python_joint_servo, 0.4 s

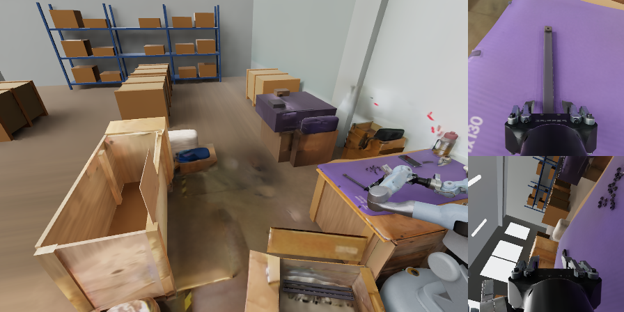R joints -155 -27 95 112 152 18 -20, 569 -71 763, 75 66 -6, 17 -28 -95, 44. L joints -14 -56 47 -99 -134 11 -87, 587 119 652, 51 12 -85, 26 -97 2, 54. Camera -421 1371 1718, 83 -18 -53, -22 -98 0
right.servo_j([-2.704, -0.476, 1.651, 1.953, 2.661, 0.312, -0.345])
right.gripper.move(0.044)
left.servo_j([-0.248, -0.982, 0.829, -1.733, -2.346, 0.197, -1.523])
left.gripper.move(0.054)

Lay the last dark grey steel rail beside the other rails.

right.gripper.move(0.045)
left.servo_j([-0.284, -0.987, 0.881, -1.725, -2.362, 0.182, -1.510])
left.gripper.move(0.055)
